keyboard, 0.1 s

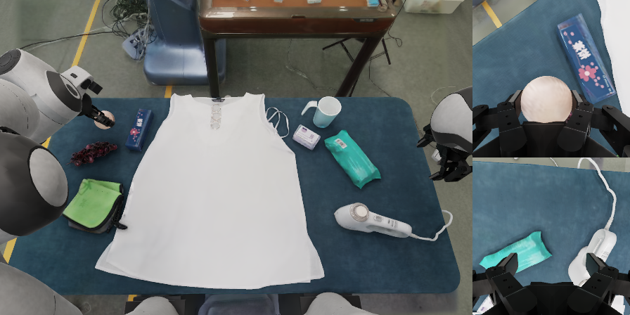R 486 610 246, 1 100 -5, 4 -5 -100, 85. L -459 729 454, 11 98 17, 81 1 -58, 57. Camera 837, -1 92 39, 100 1 0

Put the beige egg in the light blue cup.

L> f1 x40
